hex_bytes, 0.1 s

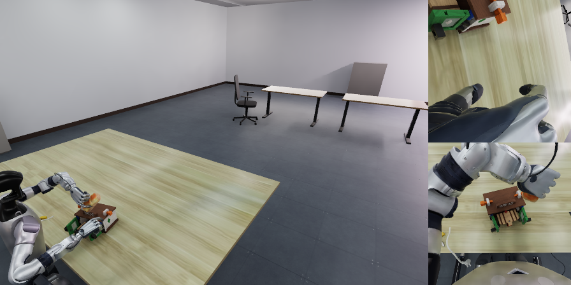R -605 894 935, 16 62 76, 54 -70 46, 41, tips -2 69 136, 0 124 134, -12 81 87, -26 81 86, -39 85 77. L -710 843 1068, 54 74 40, 46 15 -88, 49, tips -1 67 136, -2 131 135, 12 82 88, 27 82 88, 40 85 79. Camera 1109, 0 41 91, 100 0 0

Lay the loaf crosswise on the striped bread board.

80080080080080080084780080080080080080080080080080080080080080080078683C80B7FC7BE8CEF9F800800800800800800800800800800800800800800800
